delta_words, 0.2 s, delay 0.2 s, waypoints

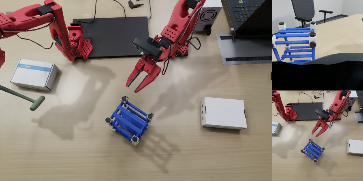R -398 434 188, -43 75 -49, 11 59 80, 11. L -10 485 196, -57 29 -77, -80 1 60, 26. Camera 616, 0 94 35, 100 0 0

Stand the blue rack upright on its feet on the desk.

R left 50 down 60 away 60 tipaway 21 cw 1 tipright 11 close 11 L right 14 up 18 away 12 tipaway 9 tipright 7 open 1
